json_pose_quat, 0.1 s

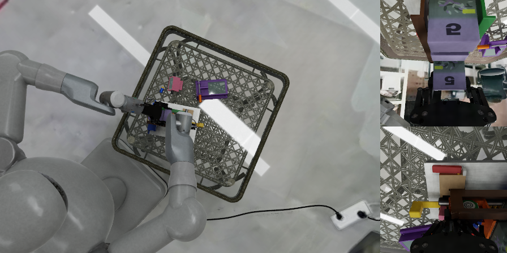R 504 -72 92, 9 5 -99, -56 83 0, 5. L 472 4 167, 40 -59 -70, 82 57 -1, 50. Camera 414 -191 1491, 7 7 -99, 71 -70 0
{"right": {"position": [0.504, -0.072, 0.092], "rotation": [0.050, -0.293, 0.955, 0.013], "gripper": 0.005}, "left": {"position": [0.472, 0.004, 0.167], "rotation": [0.343, 0.427, 0.816, -0.183], "gripper": 0.050}}

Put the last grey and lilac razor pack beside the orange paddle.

{"right": {"gripper": 0.000}, "left": {"position": [0.471, 0.004, 0.160], "rotation": [0.341, 0.427, 0.817, -0.183], "gripper": 0.007}}
